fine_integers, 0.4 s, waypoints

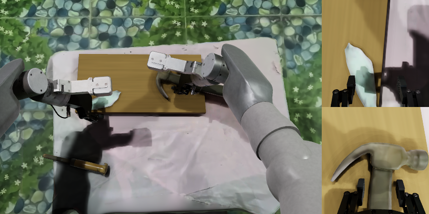R 525 -77 40, 21 36 -91, 96 -26 12, 43. L 446 145 69, 4 -50 -86, -100 -7 0, 57. Camera 164 -23 1180, 24 0 -97, -1 -100 0
52518,-7731,4029,-22986,-18062,-5973,4335,44634,14504,6920,19966,-18658,5393,5686

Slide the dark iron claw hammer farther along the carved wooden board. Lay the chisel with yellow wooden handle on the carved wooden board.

52518,-7731,4029,-22986,-18023,-5894,4358,34181,18796,8241,18121,-20567,4539,4792
